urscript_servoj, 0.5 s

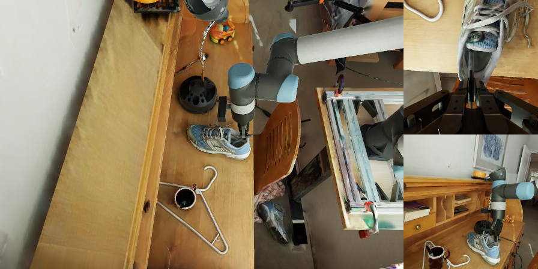R joints -191 -68 99 -109 -82 -11, 564 59 134, -18 17 -97, -3 -99 -17, 8. Camera 690 519 1049, 3 -44 -90, -100 -7 1
servoj([-3.3367, -1.1872, 1.7289, -1.9042, -1.4334, -0.1970])
rq_move(230)

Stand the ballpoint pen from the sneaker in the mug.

servoj([-3.3326, -1.2881, 1.7610, -1.8545, -1.4840, -0.2320])
rq_move(254)
